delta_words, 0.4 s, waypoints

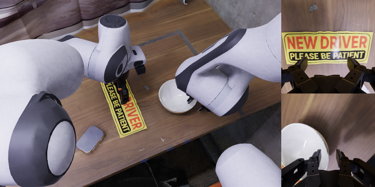R 196 833 500, -23 96 18, 79 29 -54, 33. L -75 816 536, -1 100 -2, 35 -2 -94, 83. Camera 897, 0 84 55, 100 0 0

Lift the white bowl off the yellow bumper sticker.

R left 8 down 13 away 4 tipleft 1 close 33 L right 5 down 69 away 4 tipaway 1 tipright 1 close 3
